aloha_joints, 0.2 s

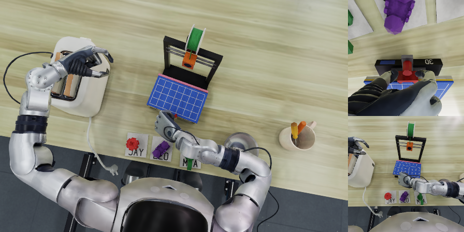R joints -44 -34 72 -22 -76 -4 34, 238 37 76, 37 -10 -92, 21 98 -2, 29, tips -3 75 134, -2 118 133, -11 81 86, -26 81 86, -39 85 77. L joints -30 78 -22 22 -40 -11 -44, 328 223 244, -7 -88 -48, 100 -8 -1, 31, tips 2 75 134, 1 120 134, 12 82 88, 27 82 88, 40 86 80. Camera 132 14 819, 17 1 -98, 19 -98 2
[-0.531, 1.363, -0.378, 0.377, -0.703, -0.195, -0.768, 0.34, 0.002, 0.075, 0.134, 0.001, 0.120, 0.134, 0.012, 0.082, 0.088, 0.027, 0.082, 0.088, 0.040, 0.086, 0.080, -0.775, -0.594, 1.251, -0.389, -1.326, -0.068, 0.602, 0.32, -0.003, 0.075, 0.134, -0.002, 0.118, 0.133, -0.011, 0.081, 0.086, -0.026, 0.081, 0.086, -0.039, 0.085, 0.077]

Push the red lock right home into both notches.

[-0.531, 1.363, -0.378, 0.377, -0.703, -0.195, -0.768, 0.36, 0.002, 0.075, 0.134, 0.001, 0.120, 0.134, 0.012, 0.082, 0.088, 0.027, 0.082, 0.088, 0.040, 0.086, 0.080, -0.823, -0.705, 1.134, -0.555, -1.177, -0.068, 0.731, 0.36, -0.004, 0.076, 0.134, -0.002, 0.117, 0.133, -0.011, 0.081, 0.086, -0.026, 0.081, 0.086, -0.039, 0.085, 0.077]
